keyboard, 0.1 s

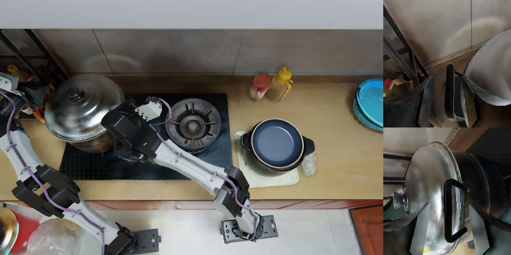R -241 657 378, -28 39 88, 51 84 -21, 55. L -546 643 481, 32 5 95, 93 18 -32, 42. Camera 938, 1 90 44, 100 -1 0

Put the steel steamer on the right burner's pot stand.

R> x1 L> f1
